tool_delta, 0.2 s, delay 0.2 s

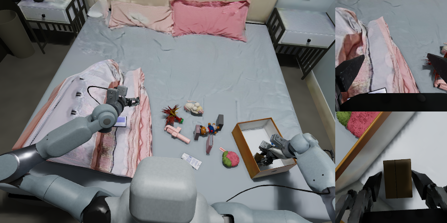R 516 1058 414, -23 96 15, 56 0 83, 54. L -179 829 664, 15 57 81, 98 1 -19, 101. Camera 1115, 2 83 56, 100 -2 0

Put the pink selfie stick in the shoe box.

R510499466500500500501
